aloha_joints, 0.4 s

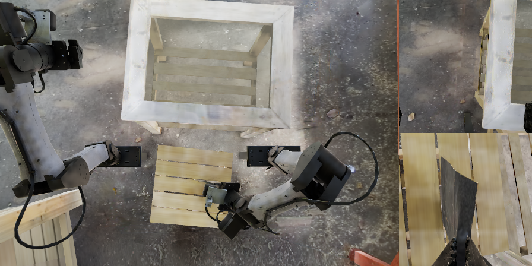R joints 137 90 38 -33 31 56, -114 -85 9, 30 43 -85, 95 -23 23, 8. L joints 12 77 99 -84 6 10, 276 352 315, 48 1 -88, 1 -100 0, 94. Camera 6 9 941, 9 -3 -100, 0 -100 3
[0.213, 1.336, 1.736, -1.467, 0.103, 0.168, 1.00, 2.398, 1.578, 0.663, -0.569, 0.539, 0.969, 0.09]

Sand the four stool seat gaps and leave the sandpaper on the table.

[0.213, 1.336, 1.736, -1.467, 0.103, 0.168, 1.00, 2.397, 1.604, 0.641, -0.509, 0.535, 0.967, 0.00]
